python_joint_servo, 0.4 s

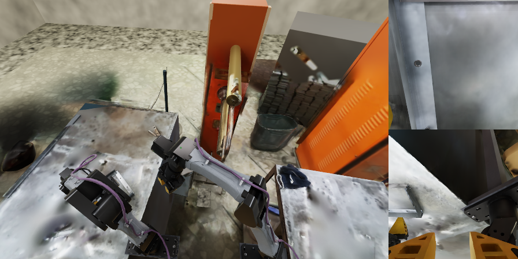R joints 60 122 125 -81 -17 106, 177 189 182, -16 32 -93, -69 -71 -12, 23. L joints 63 100 61 -47 13 12, 172 488 30, 23 -5 -97, 75 -63 21, 92. Camera -94 67 852, 65 4 -76, 9 -100 2
right.servo_j([1.056, 2.135, 2.189, -1.413, -0.301, 1.844])
right.gripper.move(0.023)
left.servo_j([1.099, 1.751, 1.063, -0.821, 0.230, 0.217])
left.gripper.move(0.092)

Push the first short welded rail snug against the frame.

left.servo_j([1.102, 1.738, 1.044, -0.783, 0.225, 0.203])
left.gripper.move(0.093)
